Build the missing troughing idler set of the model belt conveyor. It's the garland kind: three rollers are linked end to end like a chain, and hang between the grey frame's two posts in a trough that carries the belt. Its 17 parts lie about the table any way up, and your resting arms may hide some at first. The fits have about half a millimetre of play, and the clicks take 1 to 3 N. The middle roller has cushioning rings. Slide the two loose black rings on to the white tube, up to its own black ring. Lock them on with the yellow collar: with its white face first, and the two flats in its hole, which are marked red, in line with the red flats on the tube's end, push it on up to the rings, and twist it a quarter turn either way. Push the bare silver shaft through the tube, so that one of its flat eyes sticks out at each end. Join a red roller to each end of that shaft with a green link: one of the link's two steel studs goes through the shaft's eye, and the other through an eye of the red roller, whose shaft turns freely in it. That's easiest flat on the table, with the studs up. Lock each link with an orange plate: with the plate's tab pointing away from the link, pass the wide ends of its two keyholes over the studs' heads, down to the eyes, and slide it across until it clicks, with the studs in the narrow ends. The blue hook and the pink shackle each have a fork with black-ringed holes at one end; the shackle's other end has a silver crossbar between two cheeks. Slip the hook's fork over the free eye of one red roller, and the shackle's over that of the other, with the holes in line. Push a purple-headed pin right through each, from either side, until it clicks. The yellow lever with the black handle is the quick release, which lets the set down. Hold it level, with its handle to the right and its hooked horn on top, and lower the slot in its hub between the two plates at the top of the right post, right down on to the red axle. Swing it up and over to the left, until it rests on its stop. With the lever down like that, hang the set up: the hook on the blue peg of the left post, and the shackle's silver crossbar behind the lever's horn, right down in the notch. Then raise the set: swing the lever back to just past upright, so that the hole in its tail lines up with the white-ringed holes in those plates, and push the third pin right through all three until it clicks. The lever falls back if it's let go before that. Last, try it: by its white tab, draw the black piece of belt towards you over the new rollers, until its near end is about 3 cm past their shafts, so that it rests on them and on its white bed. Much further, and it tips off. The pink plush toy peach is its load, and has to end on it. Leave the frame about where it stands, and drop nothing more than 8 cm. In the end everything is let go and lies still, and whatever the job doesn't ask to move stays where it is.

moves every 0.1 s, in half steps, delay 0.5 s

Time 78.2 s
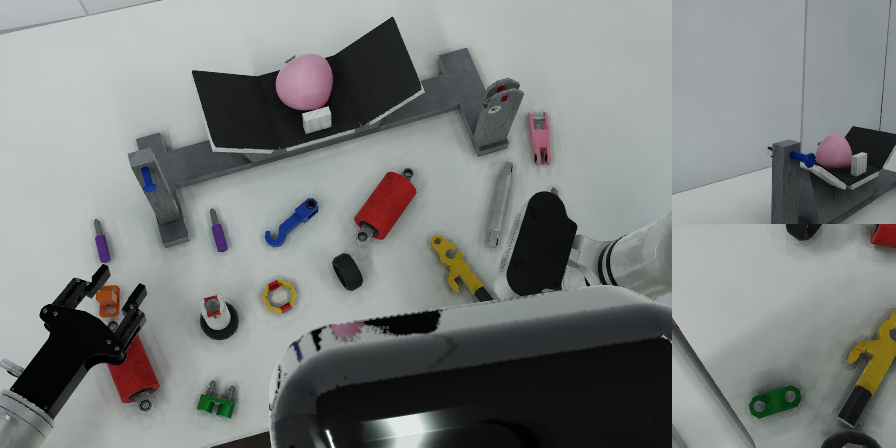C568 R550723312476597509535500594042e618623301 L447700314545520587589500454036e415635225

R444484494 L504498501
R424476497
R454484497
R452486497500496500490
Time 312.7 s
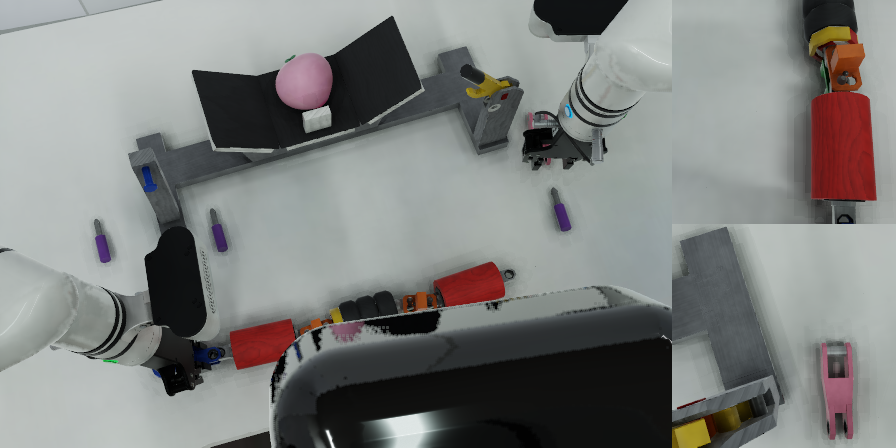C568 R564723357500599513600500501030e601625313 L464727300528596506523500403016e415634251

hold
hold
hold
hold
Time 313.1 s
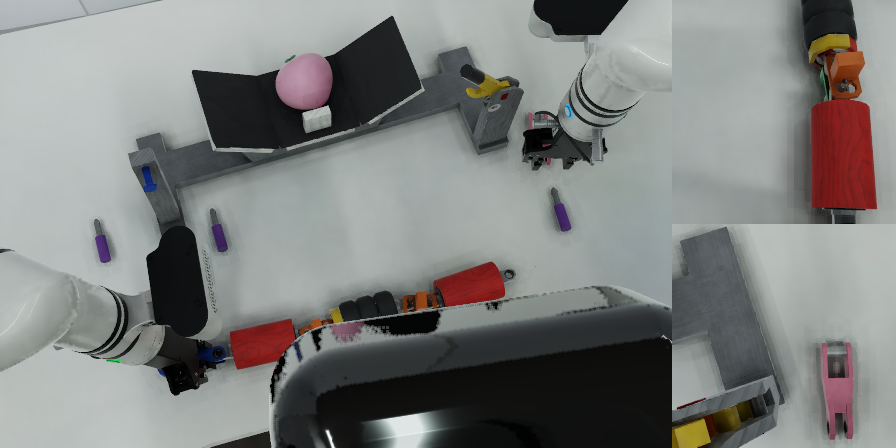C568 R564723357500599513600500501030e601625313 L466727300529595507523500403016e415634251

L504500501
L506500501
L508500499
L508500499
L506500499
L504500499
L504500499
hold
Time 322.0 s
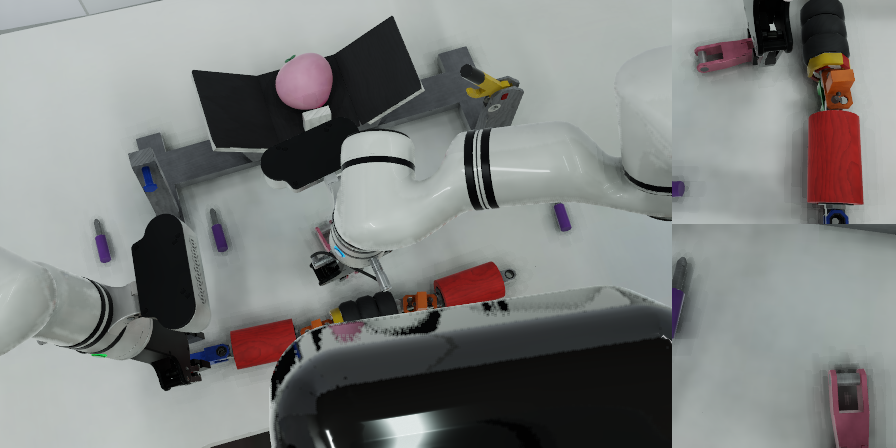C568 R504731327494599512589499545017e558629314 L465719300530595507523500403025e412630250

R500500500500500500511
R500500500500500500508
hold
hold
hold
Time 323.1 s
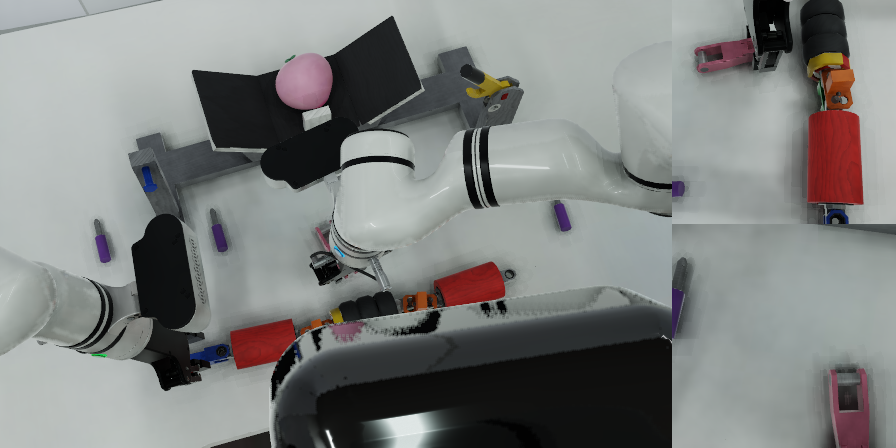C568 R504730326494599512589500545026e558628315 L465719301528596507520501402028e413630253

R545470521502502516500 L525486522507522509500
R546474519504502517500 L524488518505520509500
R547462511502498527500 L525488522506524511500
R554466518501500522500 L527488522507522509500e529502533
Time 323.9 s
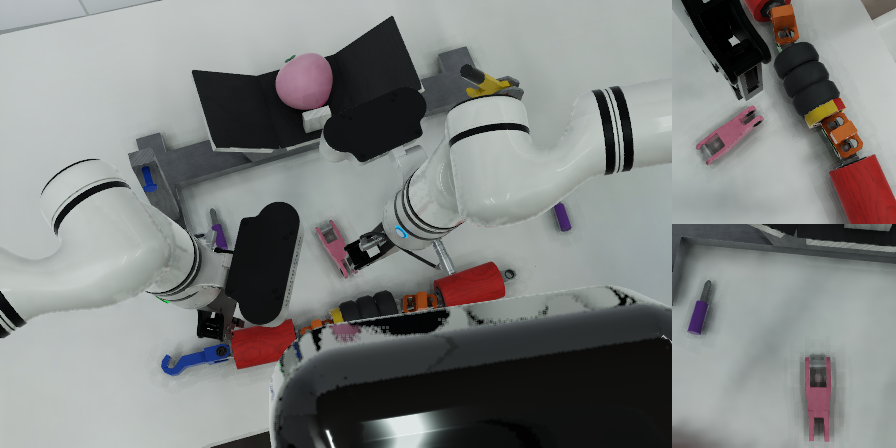C568 R513713326473596512585518549026e586622319 L478711312515598512477516404031e422627272

R557474511501498533500 L528490528506530515500
R554486514499504520500 L528492518505520509500
R527496512497508506500e518476491 L528494518504522511500
L528494528504530517500
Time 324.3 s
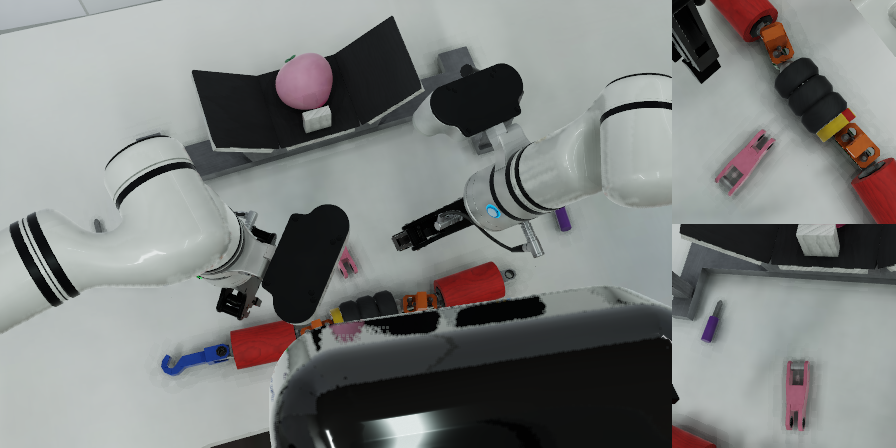C568 R524707330457590513581531550026e609616312 L483709317510598515460518410031e429626280

L542490533506534515500
L542494529504534517500
L526498516502520510500
L524498514501516508500
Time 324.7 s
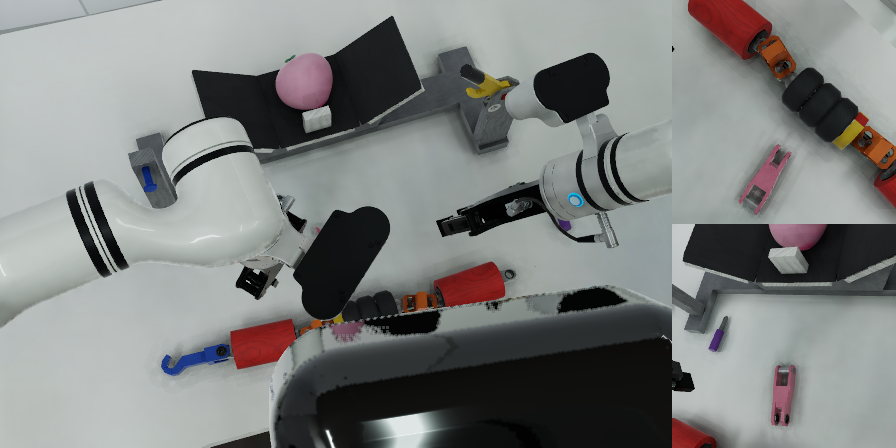C568 R531704331444582512574543551026e621610305 L486708321503599517443515419031e437623286

L522500517500520512500
L528498516502520510500
L519500507501512504500
L515500508499510504500
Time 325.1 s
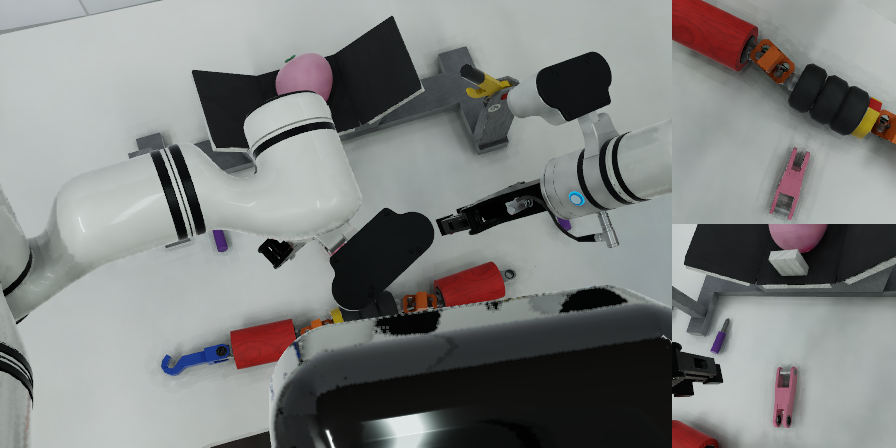C568 R531704331444582512574543551026e621609305 L493706328496598520426511433031e448620292

L513500510499512506500
L517500507501510504500
L513500506499508504500
L511500508499508504500
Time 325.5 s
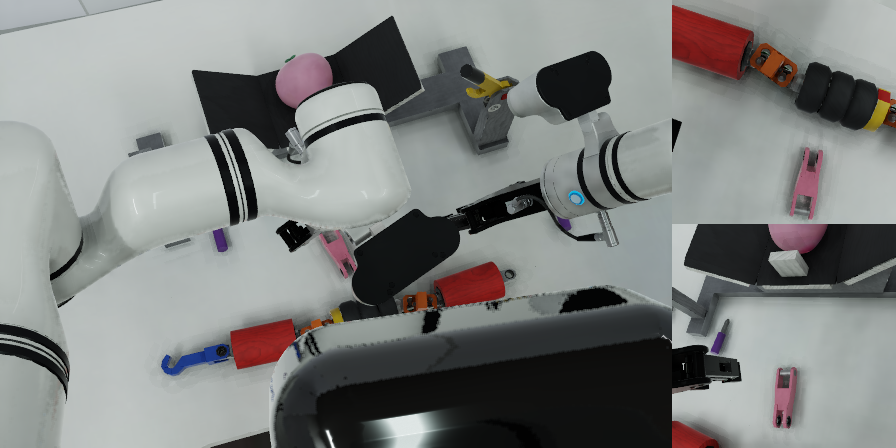C568 R531704331444582512574543551026e621609305 L497706331492597522418506443031e455618295

L513500506502508502500
L514502504500508502500
L509502505499506504500
L508500501
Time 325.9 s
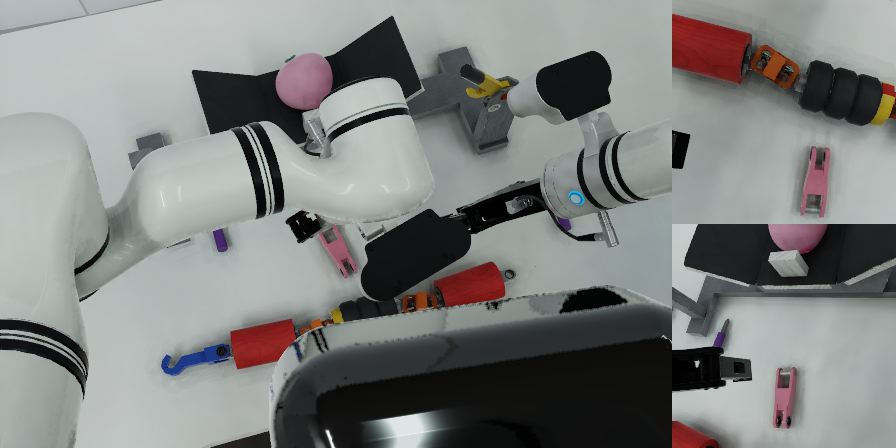C568 R531704331444582512574543551026e621609305 L498706333489597522414502449031e459617295

L507500497e501490504
Le497490504
hold
hold
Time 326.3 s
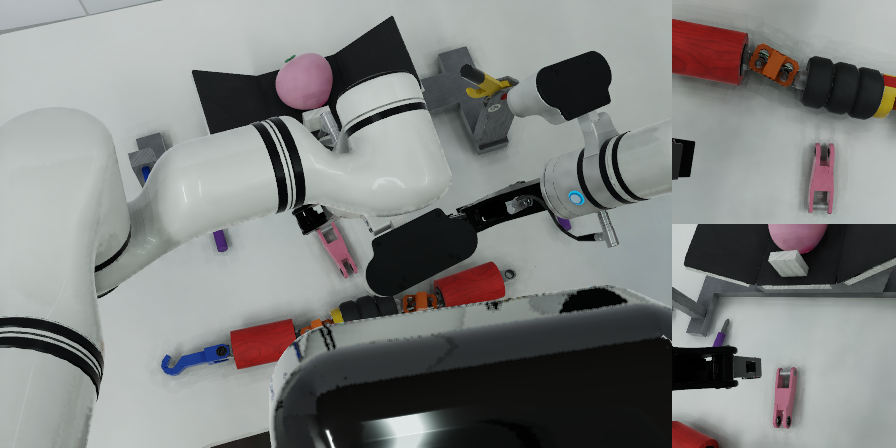C568 R531704331444582512574543551026e621609305 L500706335487597523412500453031e462616296

hold
L508526487
L513550478
L514546476
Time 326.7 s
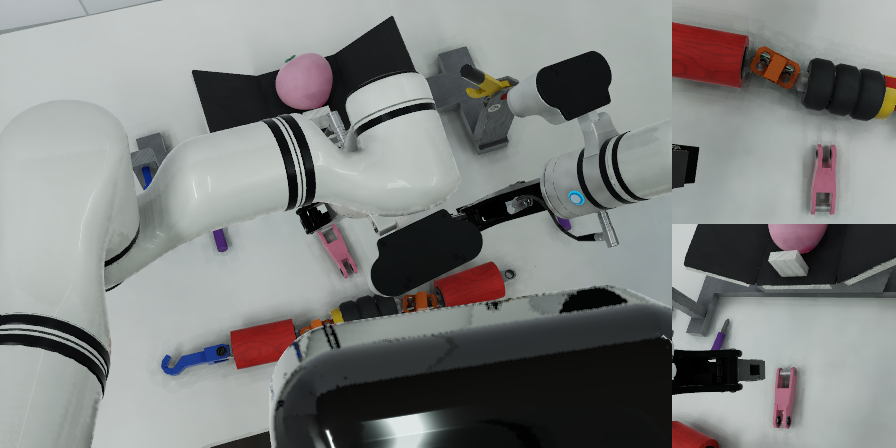C568 R531704331444582512574543551026e621609305 L500706334487597523411499453031e464615296

L511536481
L509534483
L509532483
L508526485
L506522489e508496501
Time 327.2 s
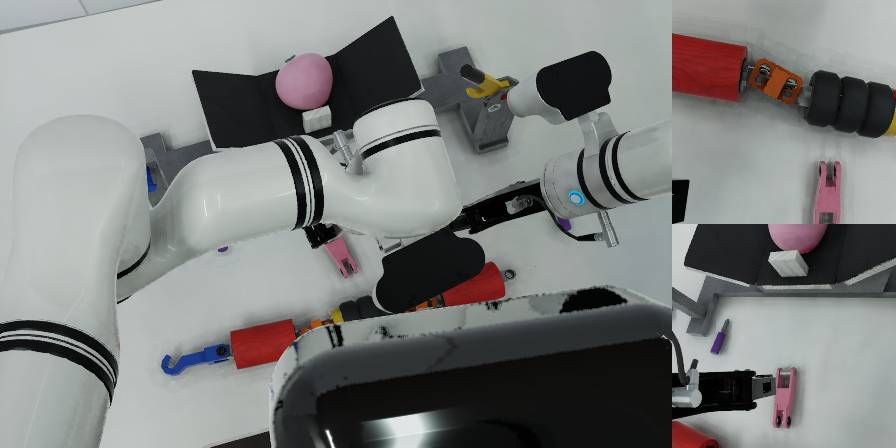C568 R531704331444582512574543551026e621609305 L502713331488597523411500453031e465618295

L505518491e508492503
L505510497
L503510496500502500500
L505512493
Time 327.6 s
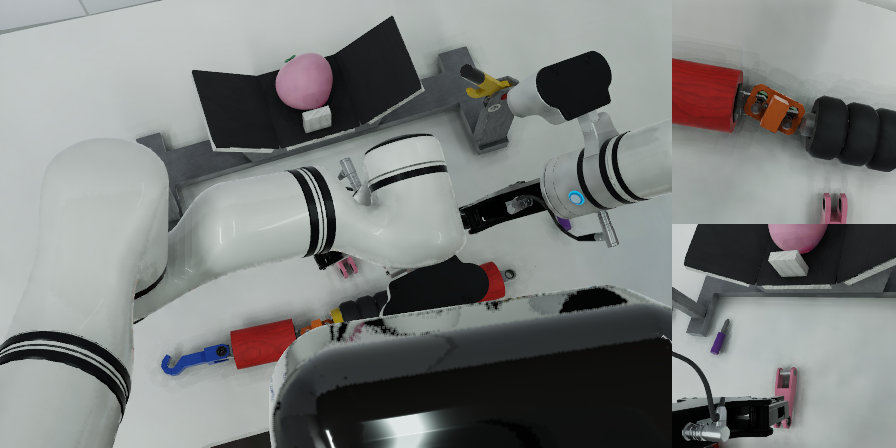C568 R531704331444582512574543551026e621609305 L504719328488597523412500453031e467621293

L503512494
L503512494e508494501
L503508496e508490503
hold
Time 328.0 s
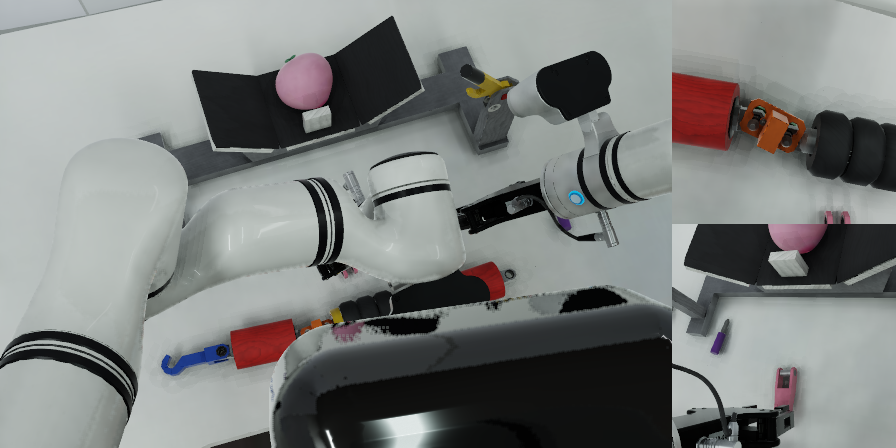C568 R531704331444582512574543551026e621609305 L504722327488597523411500454031e468621293

hold
hold
hold
L498510502
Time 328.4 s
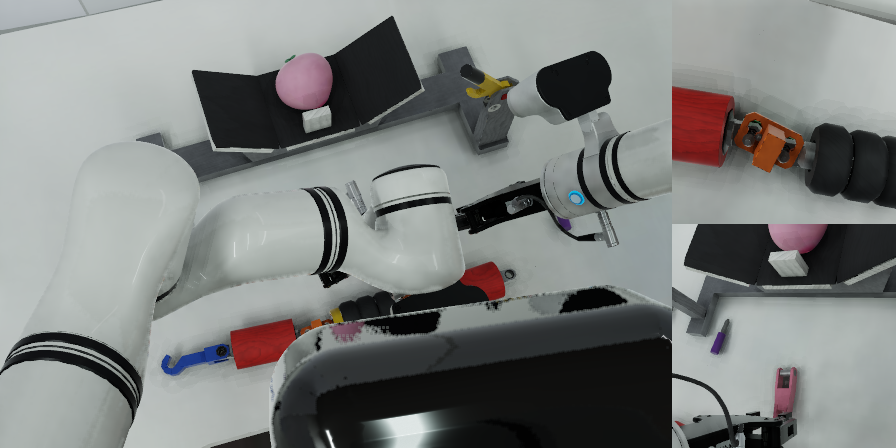C568 R531704331444582512574543551026e621609305 L505724326488597523411500454031e469621293

L497518504
L500520502
L502516500
L500514500
L500512500
L500510500
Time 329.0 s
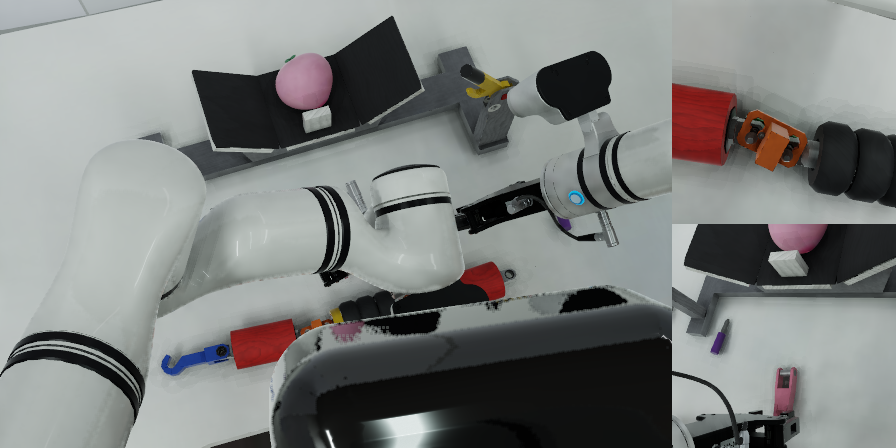C568 R531704331444582512574543551026e621609305 L504726327488597523411499454031e470621293

L502510498
L500512500
L500508498
L502504498500500500469
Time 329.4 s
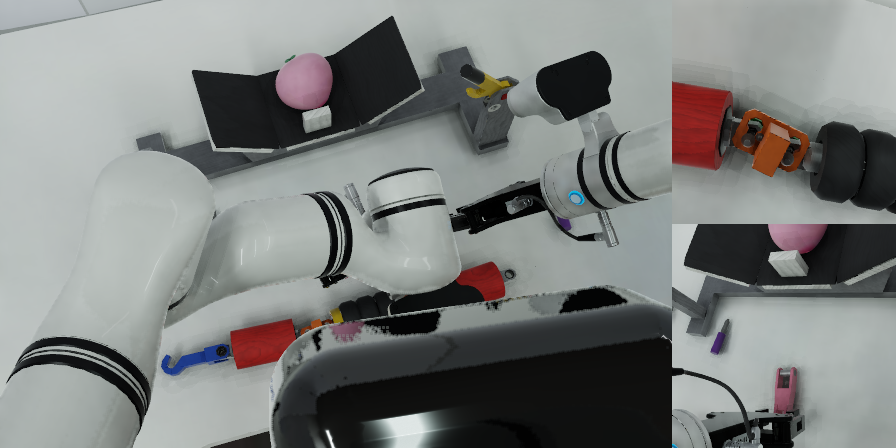C568 R531704331444582512574543551026e621609305 L504728327488597523411500454031e471623292

L502502498500502500469
L502500498500502500482
L502500498500500500485
L500500500500500500485
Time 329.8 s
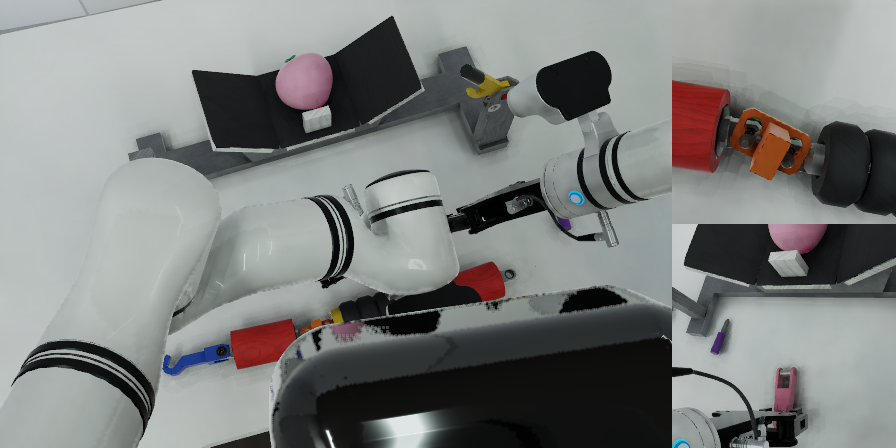C568 R531704331444582512574543551026e621609305 L504730328488597523411500454031e472624291

L500500498500500500485
hold
hold
hold
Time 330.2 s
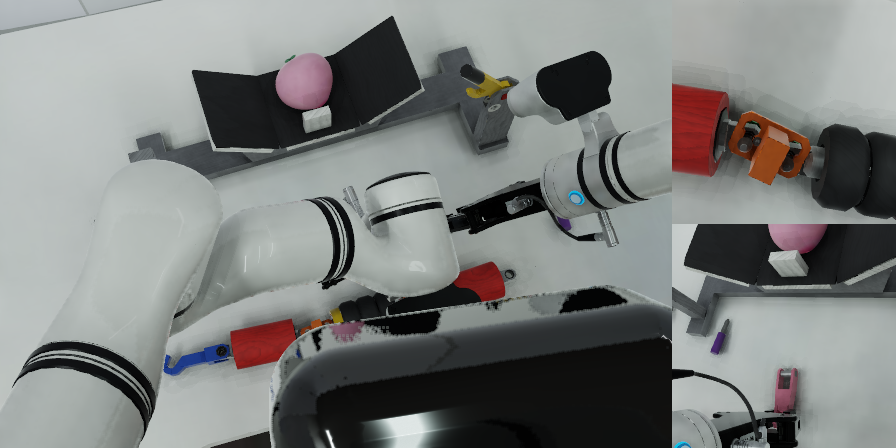C568 R531704331444582512574543551026e621609305 L504730328488597523411500454016e472624291

hold
L498472498501502496490
L498442498499504492490
L490438500501508482490
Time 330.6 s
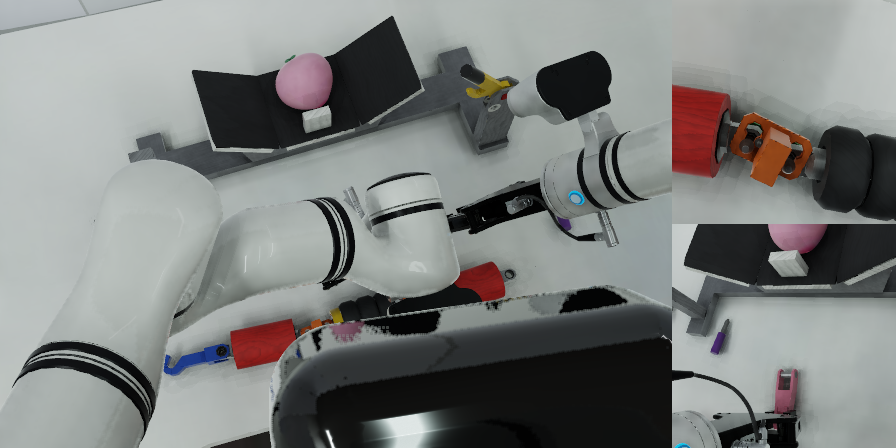C568 R531704331444582512574543551026e621609305 L504730327488597523411500454016e469623292

L488446496500510474490
R482492495489508506500 L482454495500510470490
R465482491476514513500 L484456496501510468490
R455478491472514514500 L485460492500510470490
R455480491472516514500 L487462492500510470490
R455484487472516514500 L489464490501510468490
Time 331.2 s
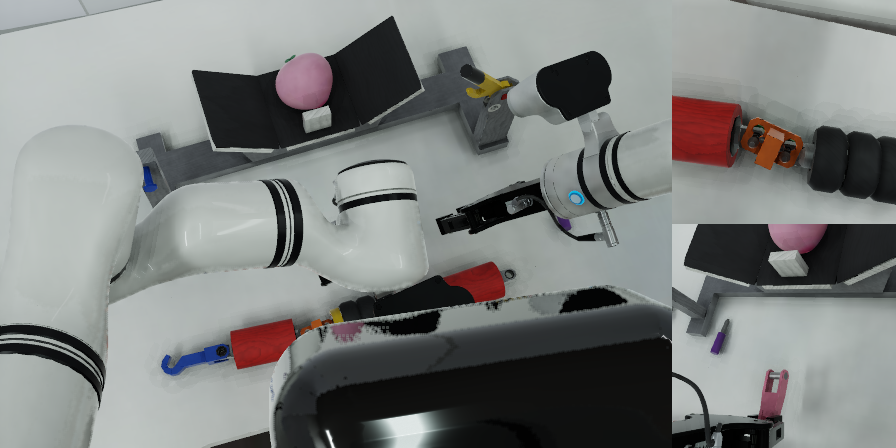C568 R531704331444582512574543551026e620609306 L505719325502597522409511461016e456618294

R456486485470514512500 L487466490501508468490e417500445
R456488485468512511500 L488468488500508470490e428504443
R455490487468512511500 L490472486499508469490
R472496488481508507500 L493484493499504482490
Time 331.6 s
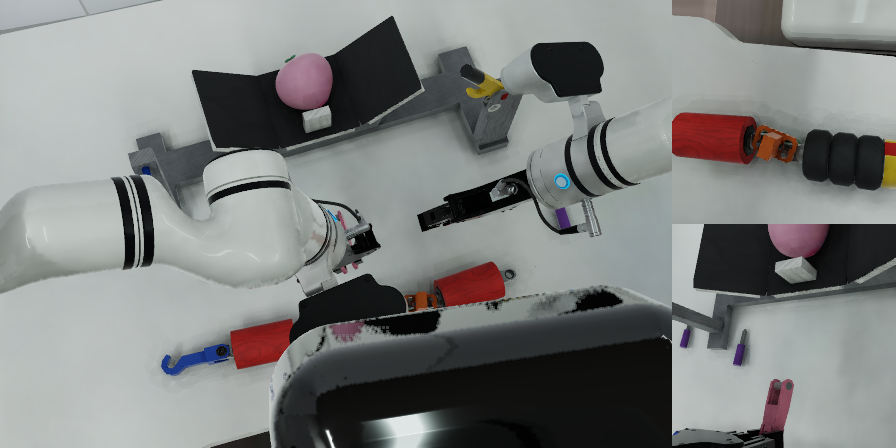C568 R524700330438578504575558533026e618611307 L504710322527594521410533471016e434615289

R473496488485506506500 L492486497498500484490
R473496492481508505500 L499480494501506478490
R471496492481506505500 L493484495499502480490
R481496493489502504500e488520498 L497490495498500488490
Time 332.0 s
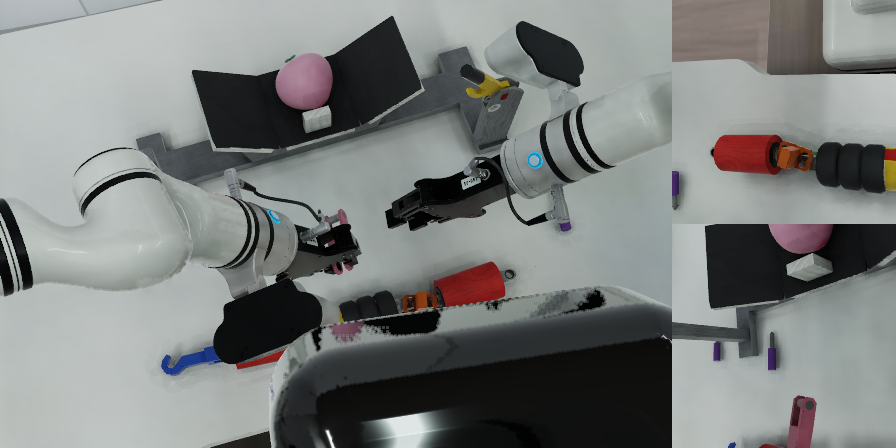C568 R515698328432573494572569510026e615615309 L503703319550585518417553481016e420614279

R485496494490502502500e490520497
R489502492488504502500
R487502492490502502500
R487500492491502503500
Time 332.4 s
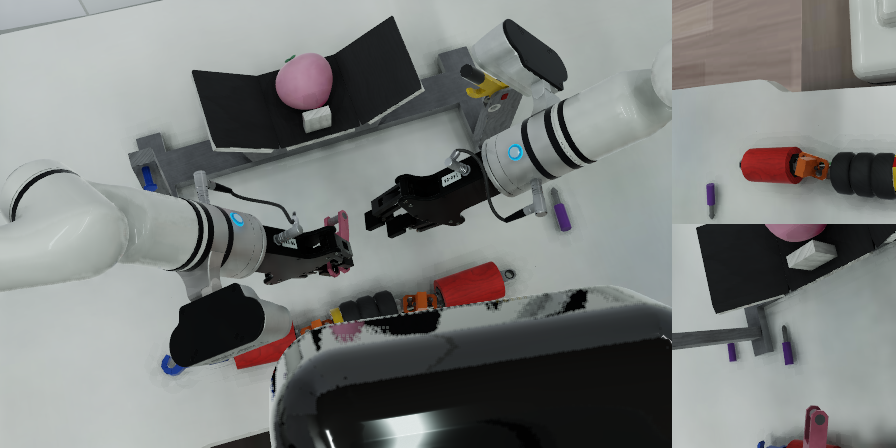C568 R511697327429569489570572498026e611619309 L502700318561578517424563485016e415615273

R487498494491502503500
R486498496491504503500
R486498496491504503500
R490498497
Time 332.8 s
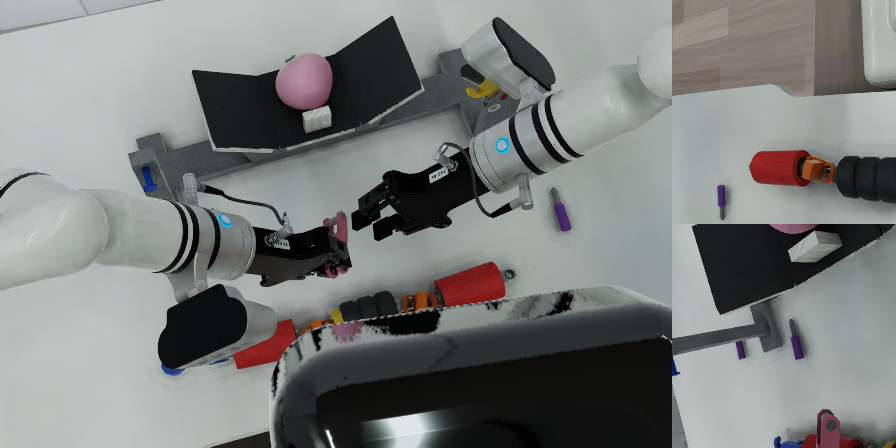C568 R508697326427567486568572491026e609622309 L501699318562577516425564483016e414616271

R494498497
hold
hold
hold
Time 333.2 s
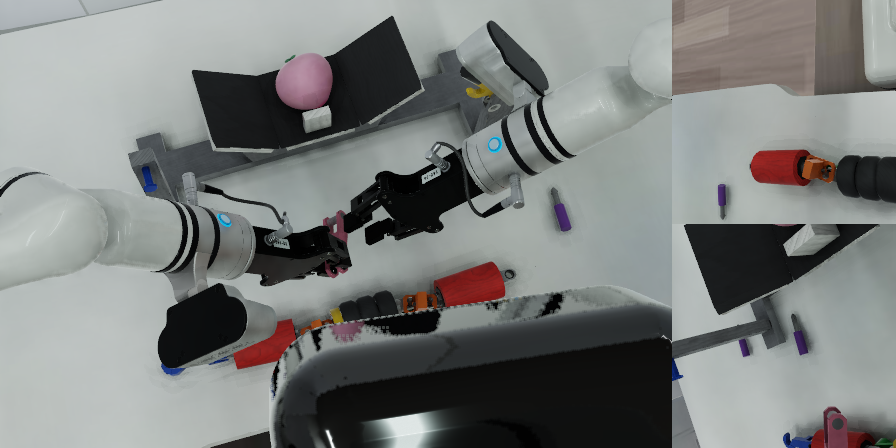C568 R506697326426565484567573485026e608623310 L501699318562577516425564483016e414616271

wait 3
R490508497502498500500
R483514493
R483514493
R486510496
R490510499
R492510499
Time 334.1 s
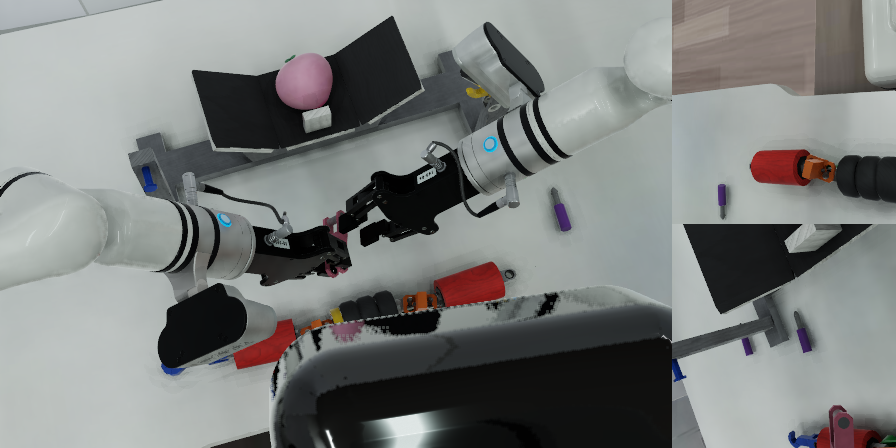C568 R504697325425565484567573485026e606624310 L501699318562577516425564483016e414616271

R492510499
R492508499
R496506499
R496506499
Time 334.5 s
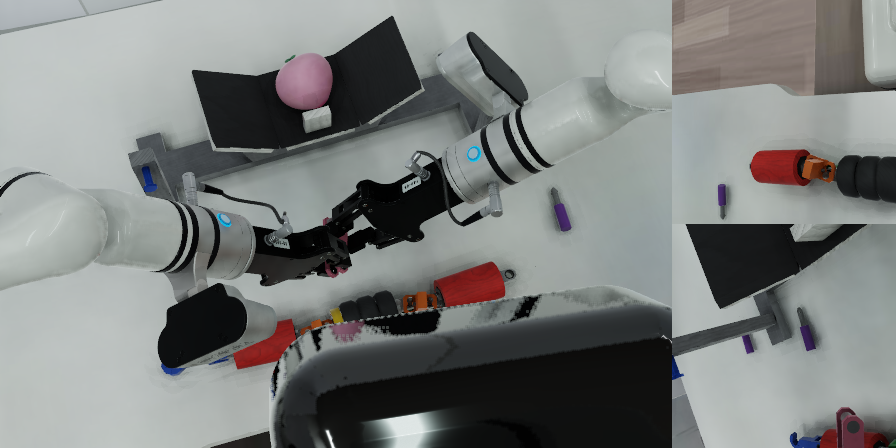C568 R501699324425565483567573485026e604626310 L501699318562577516425564483016e414616271

R496508499
R498506500502500500474
R500504502502500500474
R500502500502500500487
